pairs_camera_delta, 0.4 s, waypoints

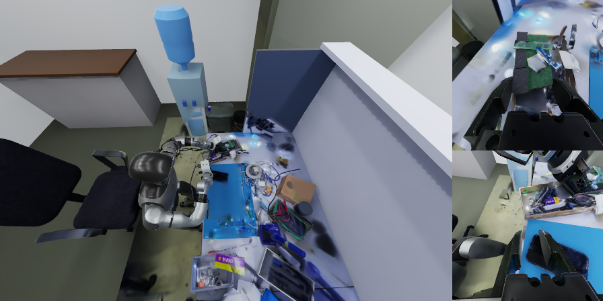R -132 123 880, -18 -28 94, 98 -16 14, 27. L -26 -28 1015, 74 7 67, 37 79 -49, 61. Camera 892, 0 -53 -85

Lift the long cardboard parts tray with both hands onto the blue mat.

R: position x=-29 y=-41 z=+56 rotation rx=+0.6 ry=-2.3 rz=-4.9 grip=-1 | L: position x=-1 y=+6 z=-4 rotation rx=-0.3 ry=+1.1 rz=+2.1 grip=-41
